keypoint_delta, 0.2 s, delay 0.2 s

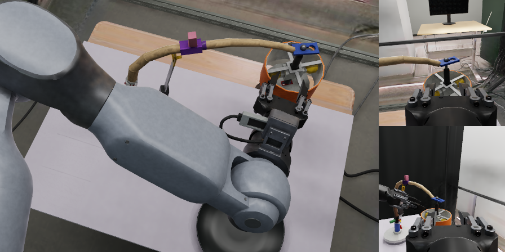R 398 605 305, -70 12 70, 70 -7 71, 45. L 195 667 380, 35 38 85, 92 3 -39, 47. Camera 983, 0 92 39, 100 0 0

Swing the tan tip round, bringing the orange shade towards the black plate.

R500500500497501497503500503 L454444504530535446548512487
